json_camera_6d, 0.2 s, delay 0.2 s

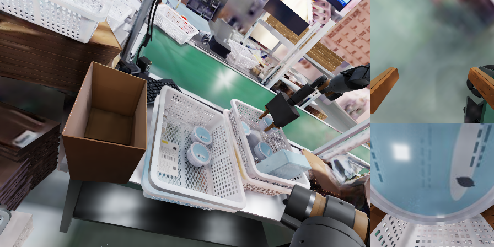R 385 -2 861, -47 59 66, 2 75 -66, 72. L -694 707 207, -59 46 66, 66 -19 72, 72. Base. Head -49 54. Camera 509, 48 -64 -60
{"right": {"position": [0.385, -0.002, 0.861], "rotation": [0.880, 0.296, 0.371, 0.023, 0.754, -0.657], "gripper": 0.072}, "left": {"position": [-0.694, 0.707, 0.207], "rotation": [-0.462, -0.865, 0.193, 0.662, -0.192, 0.724], "gripper": 0.072}, "base": [0.000, 0.000, 0.000], "head": [-0.850, 0.950]}

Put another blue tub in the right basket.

{"right": {"position": [0.356, 0.033, 0.897], "rotation": [0.877, 0.300, 0.375, 0.027, 0.749, -0.662], "gripper": 0.059}, "left": {"position": [-0.694, 0.707, 0.207], "rotation": [-0.463, -0.865, 0.194, 0.663, -0.192, 0.724], "gripper": 0.072}, "base": [0.000, 0.000, -0.002], "head": [-0.848, 0.949]}
